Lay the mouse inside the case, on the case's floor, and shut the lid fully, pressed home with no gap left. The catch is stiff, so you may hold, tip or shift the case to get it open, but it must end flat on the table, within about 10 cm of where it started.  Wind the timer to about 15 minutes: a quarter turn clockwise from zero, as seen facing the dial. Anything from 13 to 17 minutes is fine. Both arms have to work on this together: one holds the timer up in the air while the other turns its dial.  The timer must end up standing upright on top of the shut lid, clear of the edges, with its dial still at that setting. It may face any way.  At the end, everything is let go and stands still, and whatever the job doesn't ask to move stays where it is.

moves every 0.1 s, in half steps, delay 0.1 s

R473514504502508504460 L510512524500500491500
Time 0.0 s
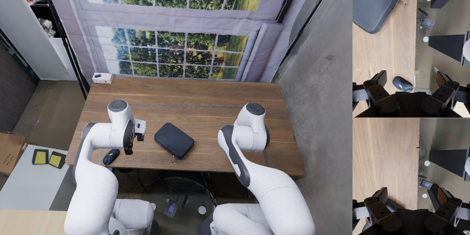C558 R570745355498600499496499400085e568657238 L444744357500600499496499400085e442658240

R446526509504518507460 L522526547500500482500
R422538514504524509460 L531536567498500474500
R415558513505528511460 L535556574496500470500
R418572510505528511460 L536570576495502469500
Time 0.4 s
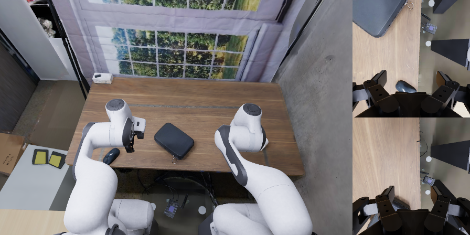C558 R564747356495600501489500401057e568657239 L446746362506600501497501400085e441656244

R426582508504530512460 L535578574495502469500
R448566504503524510460 L526562556496502478500
R450566503504524509467 L525562555497500477500
R445566507505526511478 L529562557499500476500
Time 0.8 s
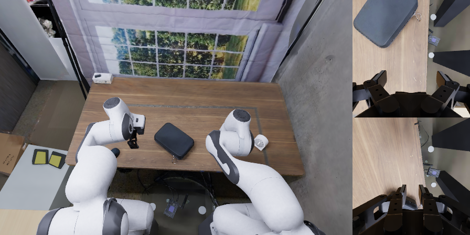C558 R554757358490599503477501403018e568655243 L450756370519598499497500400085e439652259

R437574507505528511487 L532568564499500471500
R447560502504522509500 L523556551498502479500
R447564502504522507500 L522562554498502479500
R445566505504526509500 L525566559499502476500
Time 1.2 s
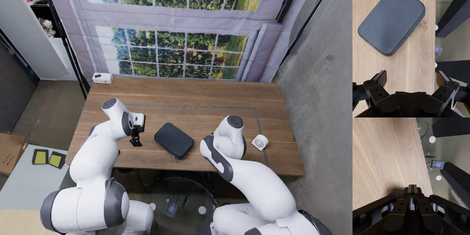C558 R547766359487599507466502406001e567653249 L453764376530595499497500400085e439650271

R437574507505528511500 L529572566500500473500
R450562503504522509499 L521562555499500480500
R450566503502524508499 L519568555499500480500
R447568506503526510499 L520572557499502480500
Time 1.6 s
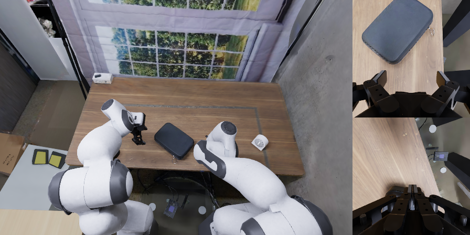C558 R539774361483598511456502410001e567651257 L457772383542591498497499400085e440650284

R444572508504528509499 L521576559500500478500
R451562505504522507499 L516568550500500482500
R462562501501520506499 L513566543498502483500
R472556503501518506499 L511558535499502485500
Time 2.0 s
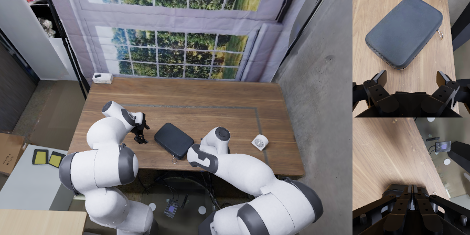C558 R532783362480597514447502415001e565650267 L459781389550586498497500400085e442653298

R479550504503518505499 L513550530499502485500
R484544504503514505499 L512542523499502485500
R487538504502510504499 L509536518499502485500
R490530507502506504499 L506528517500500487500
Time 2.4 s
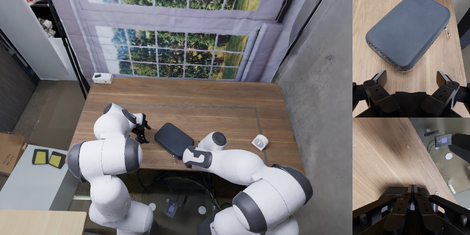C558 R528790362479596517439500421001e563650276 L460788392555584498497500400085e444656307

R491524509504506503499 L504524513498500487500
R494522510504504503499 L504522513499500489500
R493522508503504501499 L506520513499502489500
R495522507503504501499 L508522512499502489500
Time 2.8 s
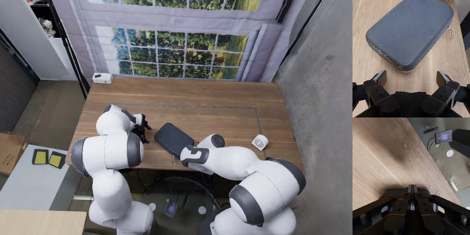C558 R527793362478596518436500423001e561651281 L461791394557582498497500400085e444658311

R496516506 L507516510499500489500
R498512505 L506512508500500491500
R501506506 L505508506498500492500
R501504506 L506504504499500494500
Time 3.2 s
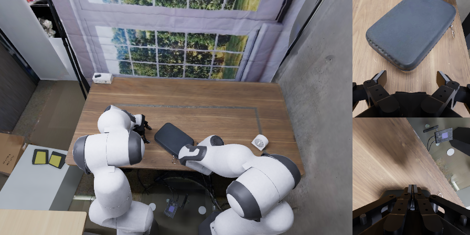C558 R526796363478596519435500424001e560651284 L461793395559581498497500400085e444659314

R500502504 L506502504499500494500
L506504504499500494500
L506504504499500494500
L506504504499500494500
L506504504499500494500
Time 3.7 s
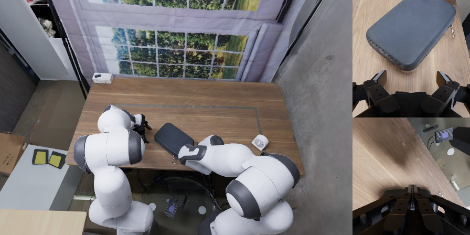C558 R526796363478596519435500424001e559651285 L461793395559581498497500400085e444659314

L506504504499500494500
L505504502
L503504501
hold
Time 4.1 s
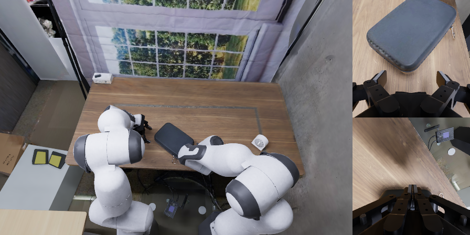C558 R526796363478596519435501424001e559651285 L461793395561579498497500400085e444659315

hold
hold
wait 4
R497512504 L507516510495502512500
R496524509 L512532519488502521500
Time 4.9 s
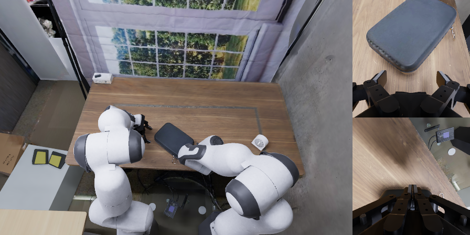C558 R526796363478596519435501424001e559652286 L462793395561579498497500400085e445660316

R491536513 L516548528483502533500
R488546517 L515560535480504541500
R487550520 L517566538480504546500
R486552521 L514568542479504548500
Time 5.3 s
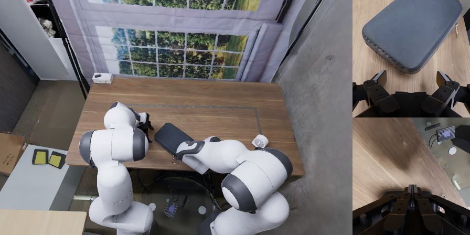C558 R526800364478595520435501424001e556653291 L464798397553584490495492400085e447662320

R483538520 L509552531485502537500
R480524519 L505534520493500526500
R476512519 L499518507497498517500
R474504520 L498508496500498513500
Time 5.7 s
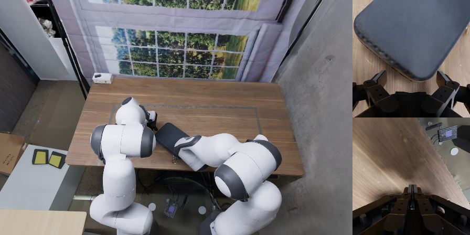C558 R524805367478596519435500424001e553656298 L469805400542589482494483402085e453667326

R474500520 L501502493502498513500
R473500518 L507502487502498513500
R475498517 L510502484502498513500
R478496513 L513502480501500511500
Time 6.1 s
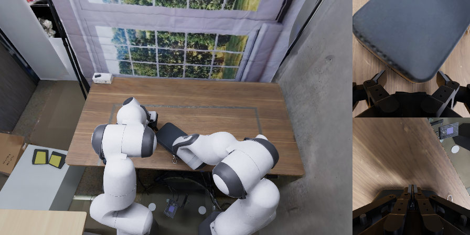C558 R521805369478595520436501423001e552657300 L470805400541589482494483402085e453667326

R473490518499502503499 L521500471499504507500
R469486522502502504499 L528498466498506505500
R469486522 L529498463497506504500
R462484528503500505499 L538498454496508502500
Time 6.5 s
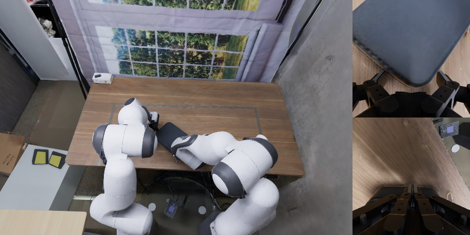C558 R520805370478596520436501423001e551657301 L471806399541589482494482402085e454667326

R455482531503500505499 L543500447495510503500
R452482533504500507499 L549502442494510501500
R448482535504500507499 L554502437493512499500
R446480536504500507499 L554502435491512500500
R445482537504500507499 L559504430490512498500
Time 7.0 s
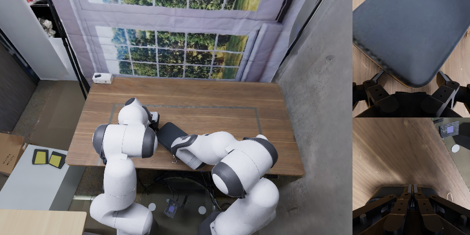C558 R520805370478596520436501423001e551657301 L471806399540590482494483402085e454667326

R440484537502500508499 L561506425490514498500
R438486538502500508499 L565506420487514497500
R438486538502500508499 L565506420487514497500
R438488538502498508499 L567508419487514497500
R437488536501498506499 L566508418487516497500
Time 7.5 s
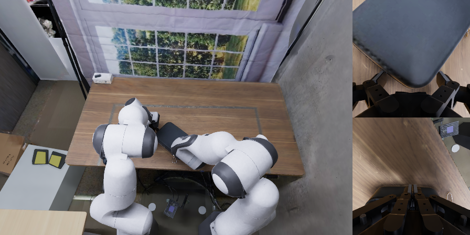C558 R520805370478596520436501423001e551657301 L471806399540590482494483402085e454667326

R437488536501498506499 L566508418487516497500
R437488536502498508499 L566508418487516497500
R437488536502500508499 L566508418487516497500
R437488536502500508499 L566508418487516497500
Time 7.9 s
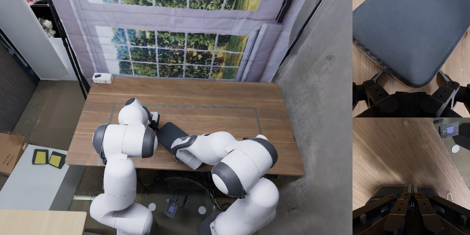C558 R520805370478596519436501423001e551657301 L471806399540590482494483402085e454667326

R437488536502500508499 L566508418487516497500
R437488536502500508499 L566508418487514497500
R437488536502500508499 L566508418487516497500
R437488536502500508499 L566508418487516497500
R436490532500498509499 L570506420487508497500
R431492528500498509499 L572504421487500497500
R428492522498498510499 L577502421489494496500
R425494520498496510499 L580500422488488495500
R425494520498496510499 L580498424482488496500
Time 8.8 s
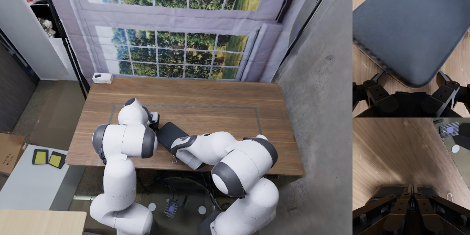C558 R520805370478596519436501423001e551657301 L471806399540590483496484401085e454667325

R425494520498496510499 L580496424476492496500
R425494520498496510499 L582490427465496497500
R425494520498496510499 L581484430454498498500
R425494520498496510499 L582480432444502499500
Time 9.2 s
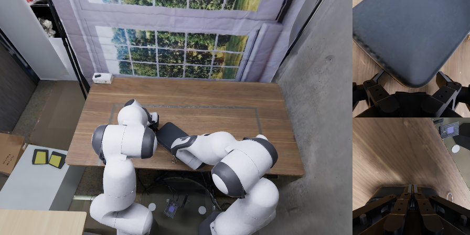C558 R520805370479596519436501423001e551657301 L471806398541589482502480402085e454667325

R422494519496496511499 L580478437437506500500
R422494519496496511499 L580480440435506499500
R422494519496496511499 L580480442433506500500
R422494519496496511499 L580482440437506500500
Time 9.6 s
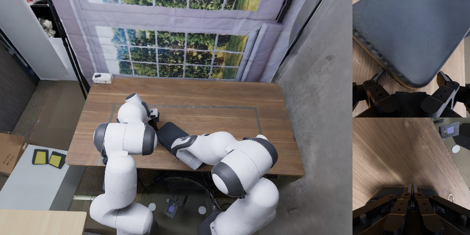C558 R520805370479596520436501423001e551657301 L472803398541585466503462408085e453670330

R422494519496496511499 L577488439443506502500
R422494519496496511499 L575496436453508501500
R421494517496496511499 L574500434462508501500
R442496513497498508499 L553506449476510501500
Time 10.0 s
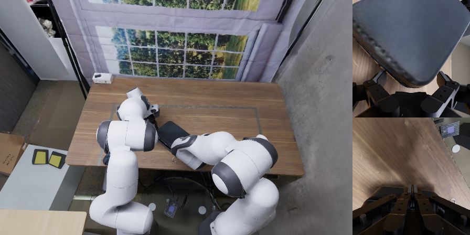C558 R520805371479596520436501423001e551657301 L472800400542579454503448414085e453675335

R463498507498498505499 L531510464485514501500
R484500504499500503499 L513512480493516499500
R502500499498500501499 L493514499500518500500
R513488487 L475514499510512493500
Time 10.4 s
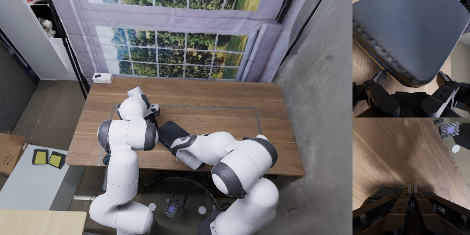C558 R520805370479596519436501423001e551657301 L472800400541578452500448415085e453677336

R526472476 L459510498520504486500
R536458469 L447504497528494479460
R541450461 L447500497532488479460
R536450460 L457494490528488484460
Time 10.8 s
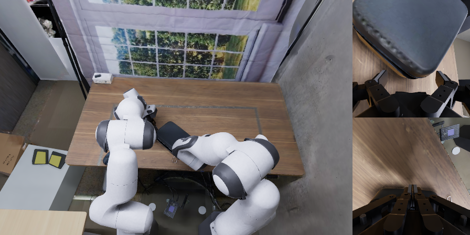C558 R523804369480596520436502423001e552656299 L468803401547577457493455411078e451677337

R524460463 L469488487529488483460
R512472470 L479486486533486481460
R506480477 L486486485537486479460
R504486480 L484488481538484478460
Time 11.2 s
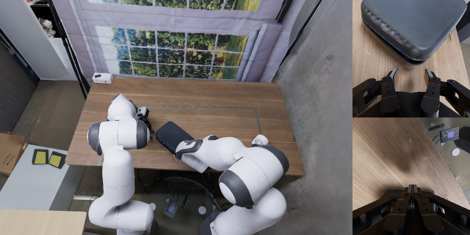C558 R526800367479596521436503423001e556653293 L462803402559575471494468405041e445674334

R503488483 L482488478537484479464
R501490484 L480488479537484479473
R502490486 L485490479528488488482
R502488486 L484490481528488488491
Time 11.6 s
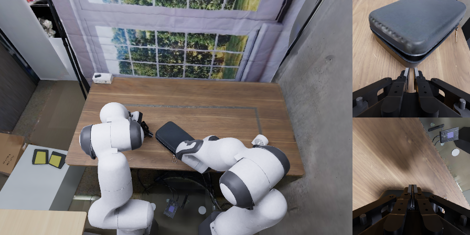C558 R526800366479596521436503423001e556653292 L460802401571569488498485401005e441671331

R502488486 L487490482529488486500
R502488486 L490492485524490490500
R502488486 L492494484514492497500
R502488486 L495494485508496503499
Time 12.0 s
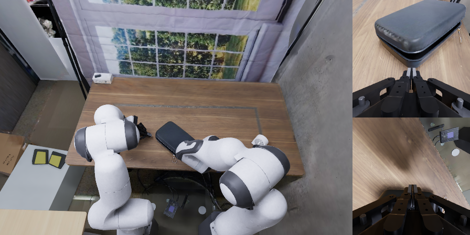C558 R526800366479596520436503423001e556653292 L458801400577563500502498400001e437669329

R503490487 L501492488504498504499
R502490490 L502494490503498505499
R501494493 L502494490501498506499
R498498496 L499496489501498506499
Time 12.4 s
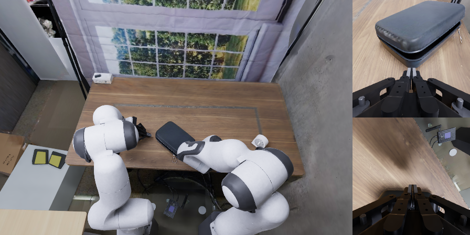C558 R527799365478596519436501423001e557652290 L458801400578562502503500400001e437669329

L498498487501498506499
L496498488501498506499
L496498488501498506499
L496498488501498506499
L496498488501498506499
L496498488501498506499
L497496490501498506499
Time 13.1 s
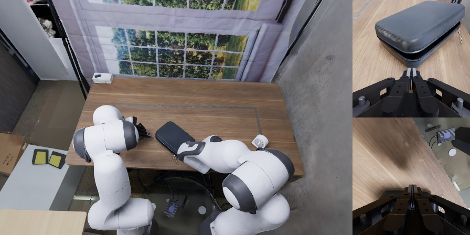C558 R527799364478596519436501423001e558652289 L458801399578563502503500400001e437669328

L500496491
L502496495
hold
hold
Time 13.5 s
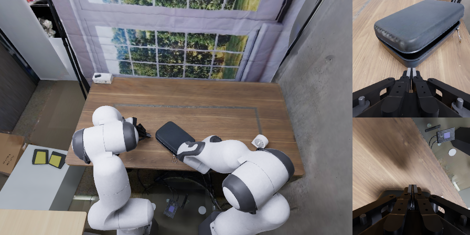C558 R526799364478596519436500423001e558652289 L458800398577564503503500400001e437667327

hold
hold
hold
hold
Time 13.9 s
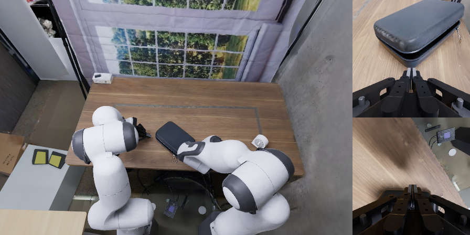C558 R526799364478596519436500423001e558652289 L458800398577564503504501400001e437667326

hold
hold
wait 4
R511474490500492500540 L507502501
R521448480502486499540 L517502503
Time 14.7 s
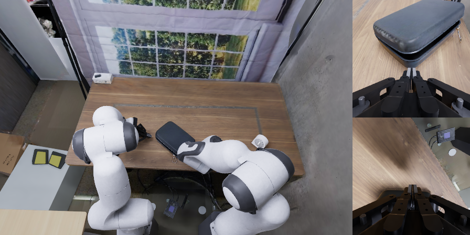C558 R526799364478596519436501423003e558652288 L458800398577564503503501400001e437667326

R534424470500480500540 L527504504
R533428468501486502540 L525504505
R535414471504484503540 L530504505
R532406475504482503540 L530504507
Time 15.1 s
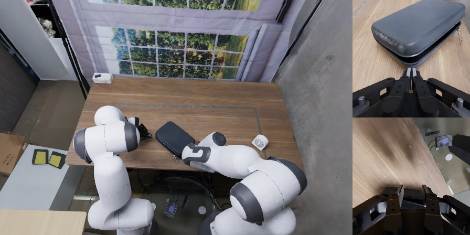C558 R529792363478596516444500417037e563650279 L461801398576565502502500400001e438667327

R533398477503478501540 L533504508
R527418482503484501534 L526504507
R525414487504484503525 L521502505
R524412490503482501516 L514502506
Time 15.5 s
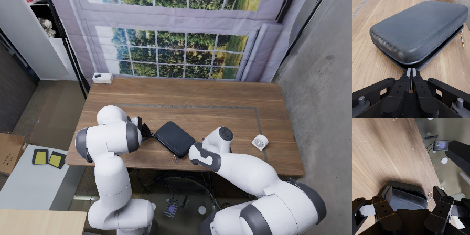C558 R533780361476596513452500412074e567650264 L465801399576565502502500400001e440667327

R524404495503478501506 L512500505
R518420500504482503500 L509500504
R518414504504480504500 L512492505
R518410504504476504500 L514482506
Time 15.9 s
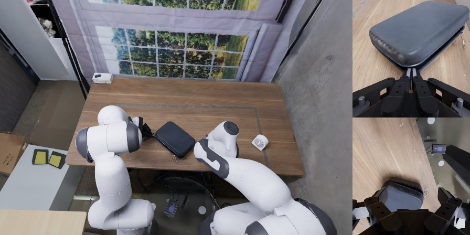C558 R536769361476596511459500409085e569652253 L466801399576565502502500400001e440667327

R521400505504472503500 L519474506
R516418505504476503500 L516476505
R535430512504474504500 L521466507
R554444518502472504500 L525458510
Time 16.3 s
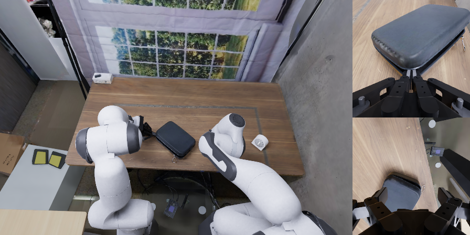C558 R539758362476597509468501405085e571654247 L467799400576565502503500400001e441666325

R564454520502470504500e503498505 L529454508
R574476528502470504500 L533448512
R578496530502468504500 L536444513
R582516535500468504500 L537442515
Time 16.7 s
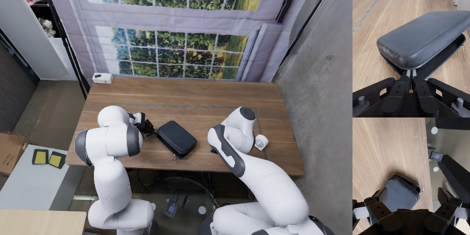C558 R549752364475597507479502402085e571654246 L471792402576564504504501400001e442664322

R559518529500474504500 L528456511
R561522532500474504500 L528458515
R564522535499472503500 L529458521
R575524538499470503500 L532456529
